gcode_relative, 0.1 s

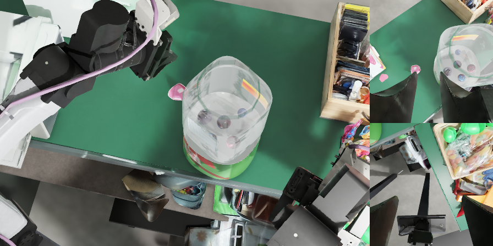R 273 -275 329, 51 -1 -86, -2 -100 1, 87. L 408 101 371, 83 -33 -45, -36 -93 2, 30. Camera -52 -225 1336, 34 21 -92, 53 -85 0

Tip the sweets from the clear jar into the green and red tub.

T2 G91 G1 X5.6 Y-8.6 Z-0.9 A-0.3 B-1.1 C-0.8 S30.2
